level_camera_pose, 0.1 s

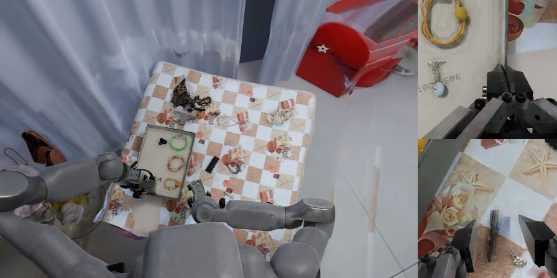R -64 1383 305, -15 92 37, 94 1 35, 46. L -230 1339 300, 39 92 -10, -20 -2 -98, 3. Camera 1415, -1 93 37, 100 1 0
R484846326485592537594501535046 L442835325539592490480498402003

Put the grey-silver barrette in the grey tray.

R484848326486592537593500536046 L442835325539592490480498402000
